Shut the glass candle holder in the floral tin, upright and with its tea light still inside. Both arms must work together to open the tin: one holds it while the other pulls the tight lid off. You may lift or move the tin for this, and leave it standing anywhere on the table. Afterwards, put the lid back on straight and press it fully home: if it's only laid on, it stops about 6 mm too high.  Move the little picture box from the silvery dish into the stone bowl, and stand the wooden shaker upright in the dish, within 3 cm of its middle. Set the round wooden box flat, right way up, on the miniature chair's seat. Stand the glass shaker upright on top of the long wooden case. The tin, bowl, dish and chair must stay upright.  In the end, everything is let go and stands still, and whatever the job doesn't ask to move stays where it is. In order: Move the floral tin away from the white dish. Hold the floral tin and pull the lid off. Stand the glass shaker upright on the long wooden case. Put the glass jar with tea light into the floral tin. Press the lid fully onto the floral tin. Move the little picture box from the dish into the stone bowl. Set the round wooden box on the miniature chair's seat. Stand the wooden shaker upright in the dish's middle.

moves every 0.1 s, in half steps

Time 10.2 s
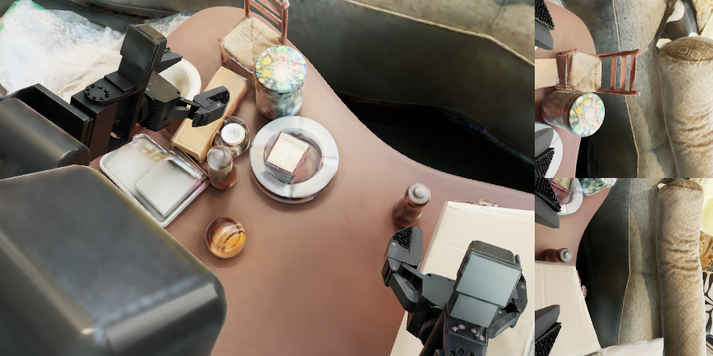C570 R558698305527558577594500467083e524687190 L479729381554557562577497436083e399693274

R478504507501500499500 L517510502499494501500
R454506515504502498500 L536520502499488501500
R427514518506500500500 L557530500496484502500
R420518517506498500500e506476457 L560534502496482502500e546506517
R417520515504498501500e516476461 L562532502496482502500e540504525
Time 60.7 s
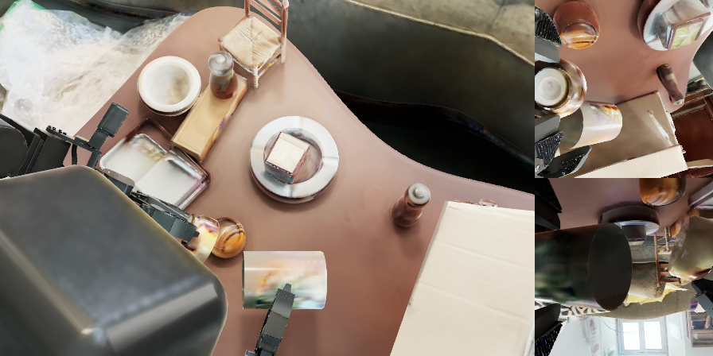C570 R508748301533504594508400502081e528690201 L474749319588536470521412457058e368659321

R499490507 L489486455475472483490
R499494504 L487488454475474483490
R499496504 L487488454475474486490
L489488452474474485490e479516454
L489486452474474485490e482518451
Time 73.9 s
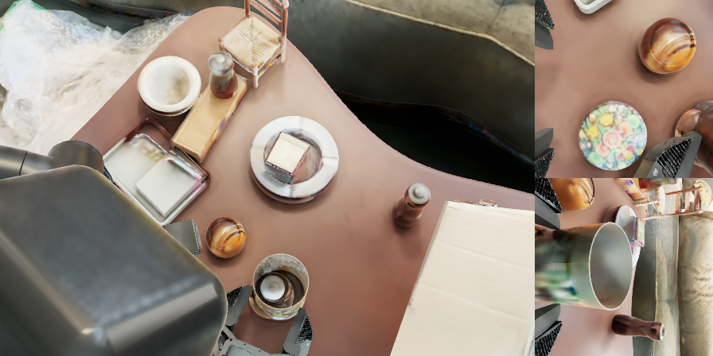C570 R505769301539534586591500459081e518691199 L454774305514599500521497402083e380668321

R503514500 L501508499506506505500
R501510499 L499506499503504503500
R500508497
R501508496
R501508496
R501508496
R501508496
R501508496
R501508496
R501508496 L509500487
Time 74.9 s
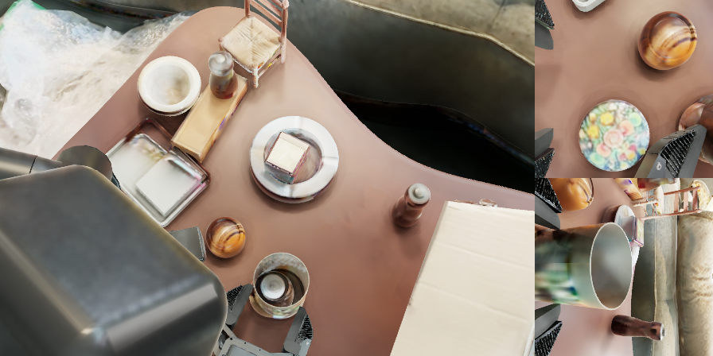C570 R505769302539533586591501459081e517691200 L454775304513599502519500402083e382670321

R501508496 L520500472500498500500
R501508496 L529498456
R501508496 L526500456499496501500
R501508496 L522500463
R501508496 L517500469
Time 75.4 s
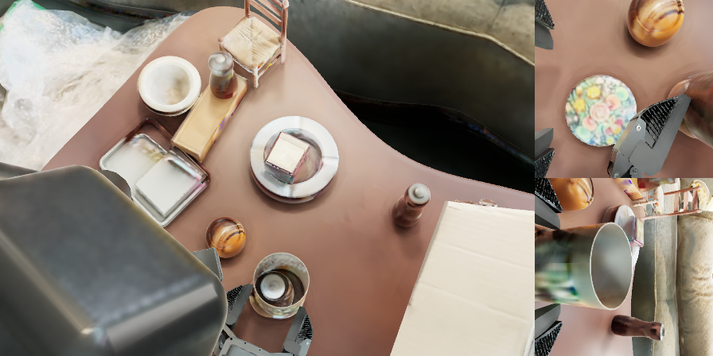C570 R505769302539533586591501459081e517691200 L460774296512599503520500402083e387675318

R501508496 L513500479
R501508496 L510500482
R501508496 L508502485499498499500
R501508496 L506502484
R501508496 L508500485
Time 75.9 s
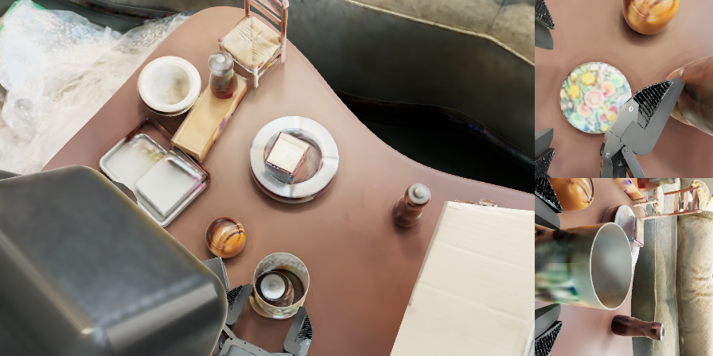C570 R505769302539533586591501459081e517691200 L462775293512599502521500402083e388677316

R501508496 L510500485
R501508496 L508500485
R501508496 L504500490
R501508496 L500500494
R501508496
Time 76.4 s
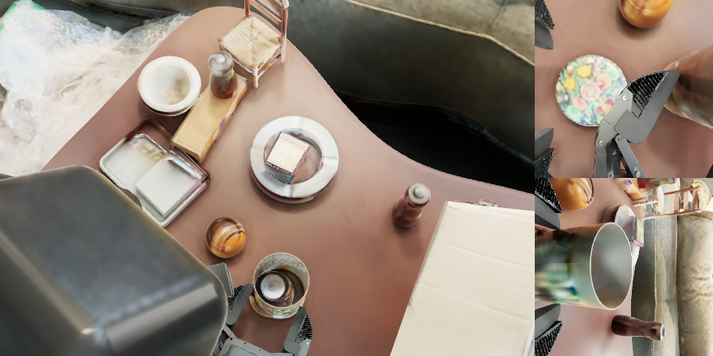C570 R505769302539533586591501459081e517691200 L463774291513599502521500402083e390678315

R501508496
R501508496
R501508496
R501508496
R501508496
R501508496
R501508496
R501508496 L501518499
R501508496 L500538497
R501508496 L501544499
R501508496 L503536497
R501508496 L506520500
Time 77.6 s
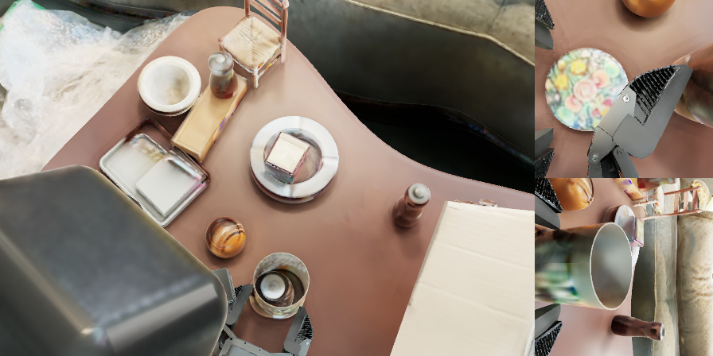C570 R505769302539533586591501459081e517691200 L464782291512599502521499402083e391680314

R501508496 L507516501
R501508496 L510516501
R501508496 L509512502
R501508496 L513504503
R501508496 L516502506
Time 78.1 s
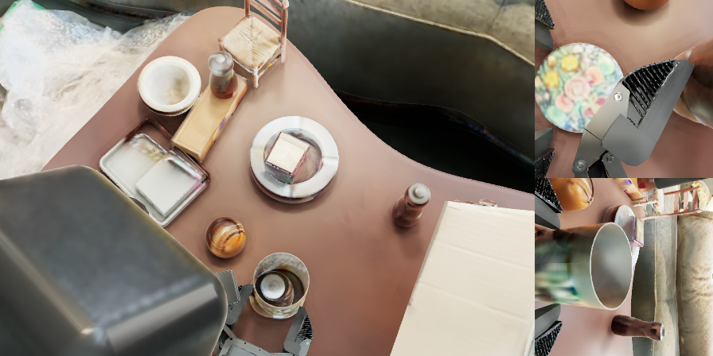C570 R505769302539533586591501459081e517691200 L465785290512599502521499402083e394681313

R501508496 L513500503
R501508496 L512500505
R501508496 L514500505
R501508496 L513498506
R501508496 L507498504
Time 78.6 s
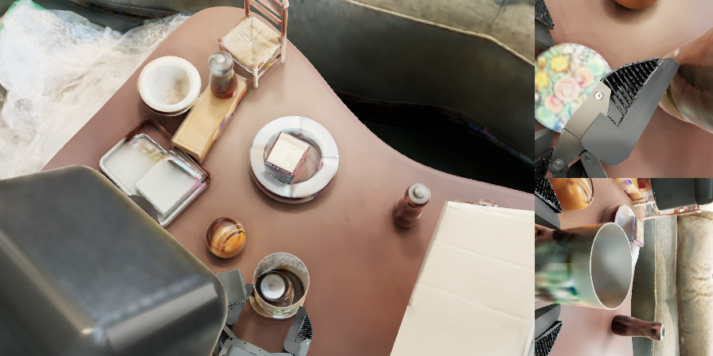C570 R505769302539533586591501459081e517691200 L468785291512599502521499402083e396682314

R501508496 L504498504
R501508496 L503500503
R501508496 L503500503
R501508496 L503500503500498500483
R501508496 L501500501500498500483
R501508496 L501500501500500500484
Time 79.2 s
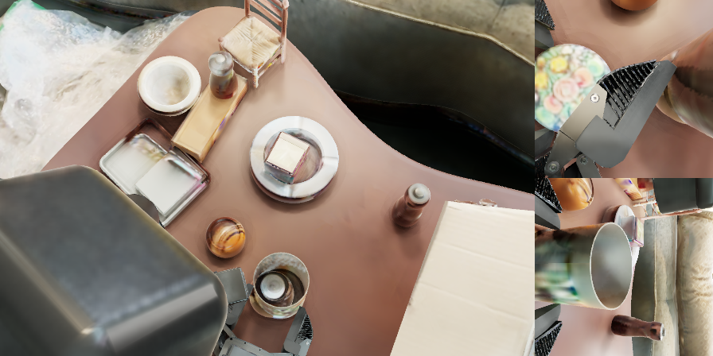C570 R505769302539533586591501459081e517691200 L468785291512599502522499402082e396682314

R501508496 L500500500500500500484
R501508496 L500500500500500500484
R501508496
R501508496
R501508496
R501508496
R501508496
R501508496
R501508496
R501508496
R501508496 L484492509
R501508496 L467484519
R501508496 L456476525
R501508496 L458472527
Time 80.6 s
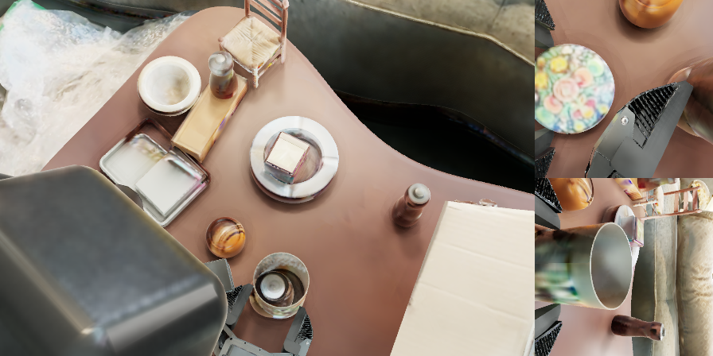C570 R505769302539533586591501459081e517691200 L462782295512599502522499402082e391678316

R501508496 L471450520500504500490
R501508496 L484432518500508500490
R501508496 L504410514501512499490
R501508496 L506400514501512499490
R501508496 L515396510500514497490e501484520
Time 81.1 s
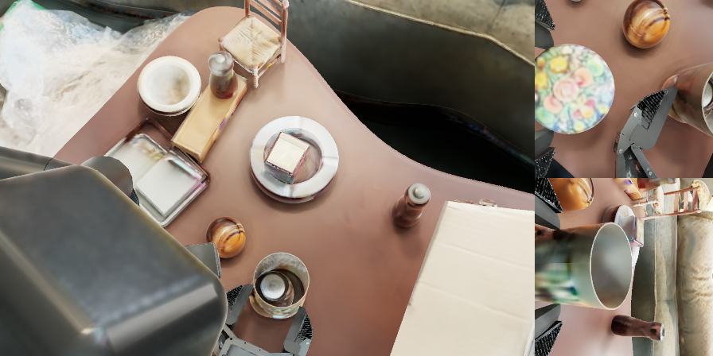C570 R505769302539533586591501459081e517691200 L459762297512599501513499401082e387672322

R501508496 L515398513501514499490e510482525
R501508496 L539410513501516499490
R501508496 L557422514501518499490
R501508496 L574454513500518497490
R501508496 L577484510500516500490e589486539
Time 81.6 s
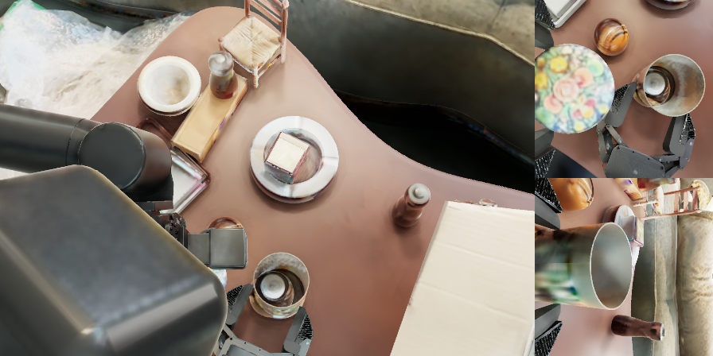C570 R505769302539533586591501459081e517691200 L471745300512599499499499400082e398670329

R501508496 L561498506500510500490e574480534
R501508496 L560502508501510499490
R501508496 L563512508501512501490
R501508496 L558510504501510501490
R501508496 L557508505501508499490e562480515
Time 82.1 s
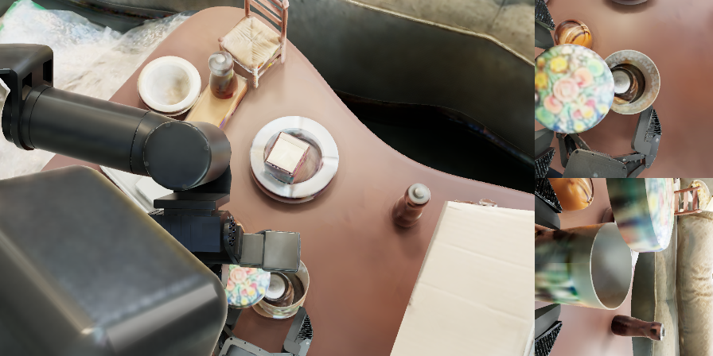C570 R505769302539533586591501459081e517691200 L486746301512599498491499400082e416668333

R501508496 L553510504500508500490e559474518
R501508496 L549506511503508500490
R501508496 L537506506503506500490
R501508496 L520504502
R501508496 L517502499500504500490e525474514
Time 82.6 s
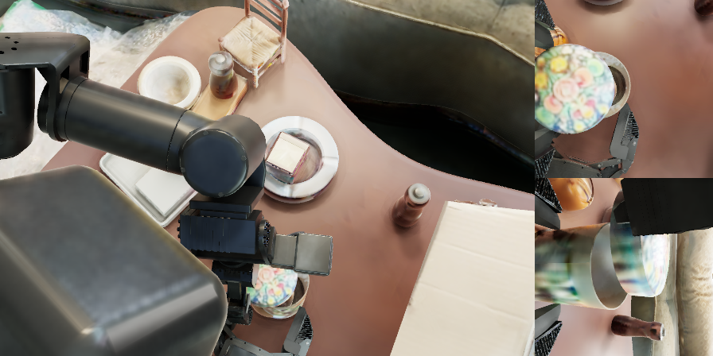C570 R505769302539533586591501459081e517691200 L495748301512599498486499401082e426665334

R501508496 L517504502e527468518
R501508496 L519502509503504500490
R501508496 L514504505
R501508496 L516502501500504500490
R501508496 L514502502
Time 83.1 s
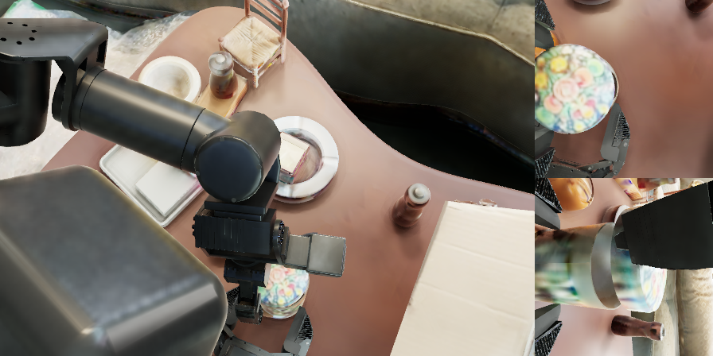C570 R505769302539533586591501459081e517691200 L500749302512599497483500401082e431660336

R501508496 L514502502e520480507
R501508496 L510502501e519478509
R501508496 L504500504
R501508496
R501508496
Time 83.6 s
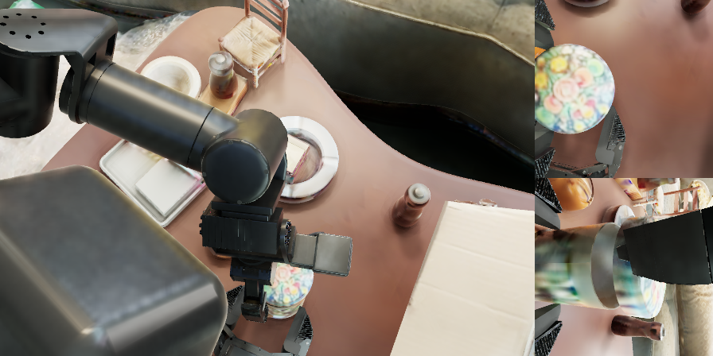C570 R505769302539533586591501459081e517691200 L501749302512599498483500402082e434658337

R501508496
R501508496
R501508496
R501508496
R501508496
R501508496 L500510500
R501508496 L499520499
R501508496 L497528500
R501508496 L497528497
R501508496 L500526500
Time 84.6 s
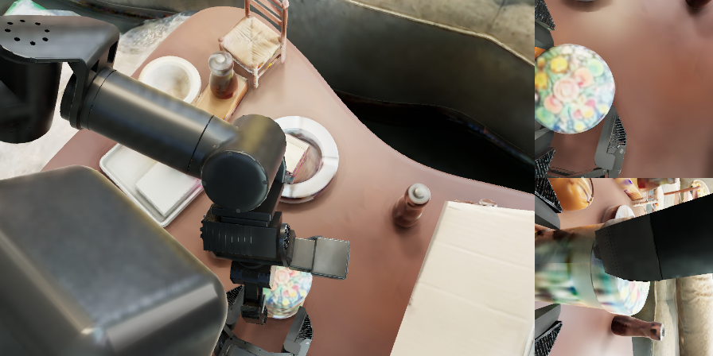C570 R505769302539533586591501459081e517691201 L501754302512599498482500402082e434659336

R501508496 L500522500
R501508496 L500516500
R501508496 L500514500
R501508496 L501514501
R501508496 L501510501
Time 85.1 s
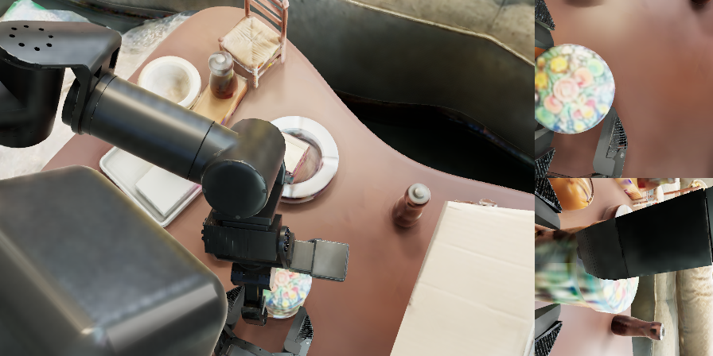C570 R505769302539533586591501459081e517691201 L501757302512599497482499402082e434660335

R501508496 L500512500
R500506494 L500516500
R500506494 L500510500
R501506496 L500508500
R500506497 L499508499
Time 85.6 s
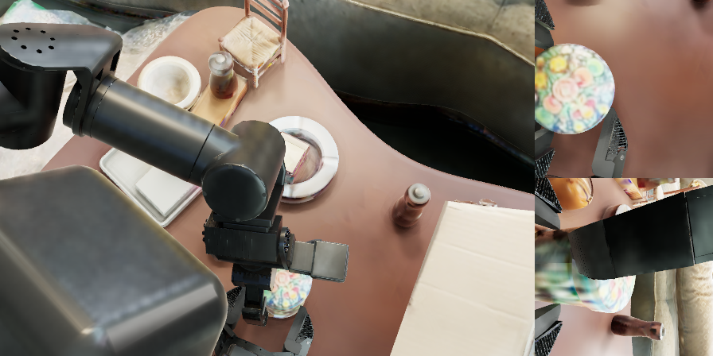C570 R505769302539533586591501459081e517691201 L501759302512599497482500402082e434661335

R500506497 L499506499
R498506496 L499506499
R500506494 L499506499
R501506496 L499506499
R500506497 L499506499
R500506497 L499506499
R500506494 L499502499500500500514
R500506494 L499500499
R500506497
R500506497
R500506497
R500506494
R500506494 L487498502
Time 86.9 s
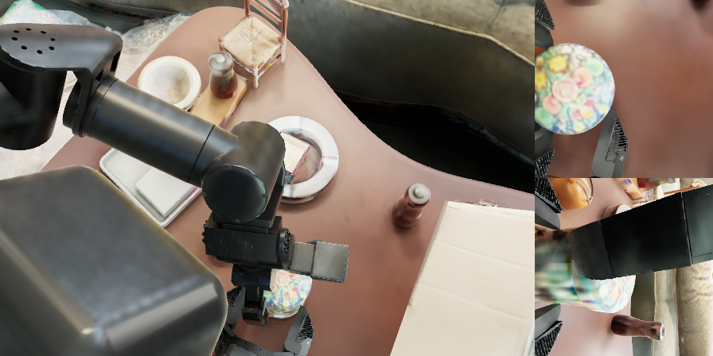C570 R505769302539533586591501459081e517691201 L501759302512599498482500402083e434661335

R500506497 L475494504
R500506497497500500514 L476472506
R501506496 L485452505
R498510493 L496442504
R498508493 L498444506
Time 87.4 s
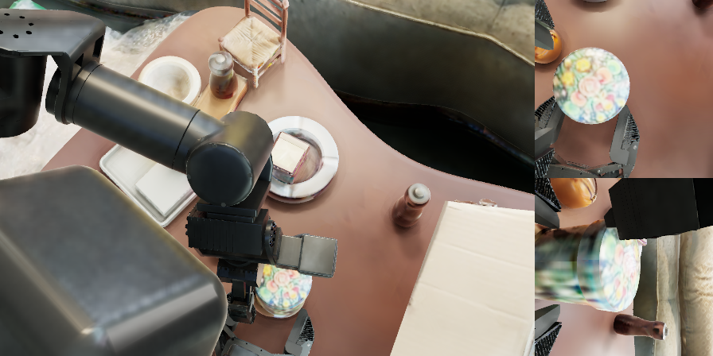C570 R506771301539534586591500459082e517691200 L497750302512599497482499402083e430658338

R492504482e504500501 L499468504
R486498471e507498493 L502488504
R479494463 L500500506
R479492463 L499500504e505486507
R479494463 Le505486507
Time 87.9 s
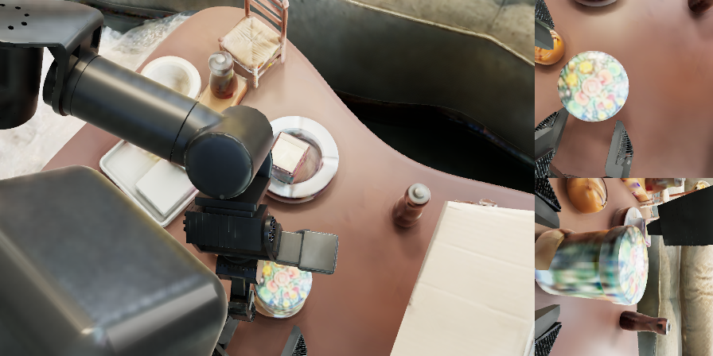C570 R502771294539534586591499459082e517691198 L497747303512599497482499402083e430656339

R486494474 L499498504
R489494479
R492494482
R491496484
R492496485
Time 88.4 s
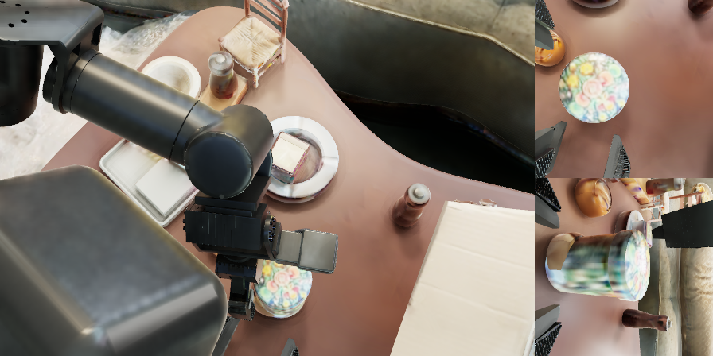C570 R500770289539534586591500459082e516690196 L497747303512599498482500402083e430656340

R492496485
R492496485
R492496488
R495496490
R497498495
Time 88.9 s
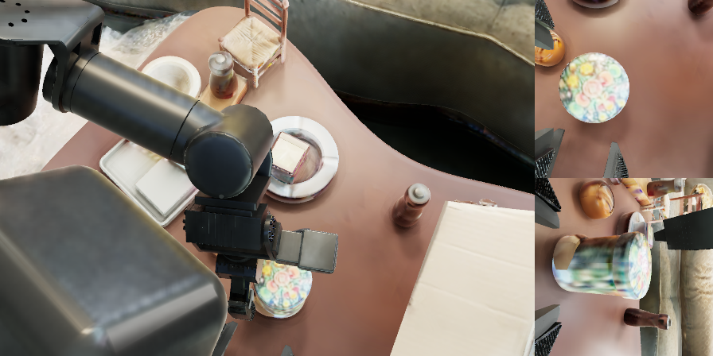C570 R499769287539534586591500459082e516689194 L497747303512599498482500402083e430655340

hold
hold
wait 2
L502490513501490499490
L506480524502480494490
L511478539504470490491
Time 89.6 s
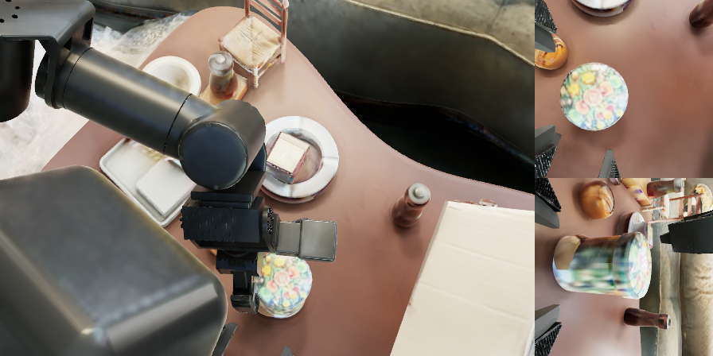C570 R499769286539534586591500459082e516689194 L498745306515599500492501400076e427655340

L511484548505464488495
L510496552505462488500
L512502553505462488500
L512510556505462488500
L512514559505462488500
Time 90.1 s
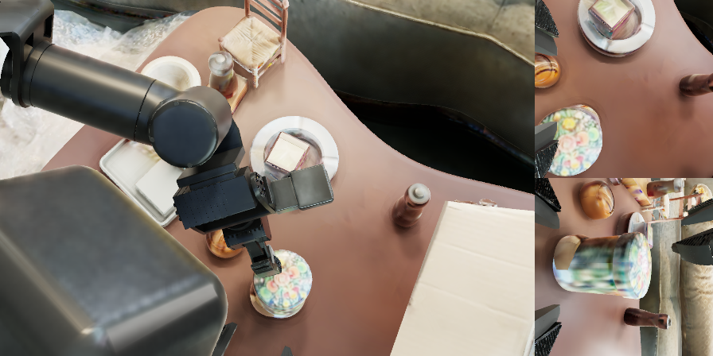C570 R499769286539534586591500459082e516689194 L501744320524596511525505403072e417658340

L511520560506462490500
L511522563506462490500
L512524562504462490500
L511526563504462490500e482534476
L511526563506462490500e486536474
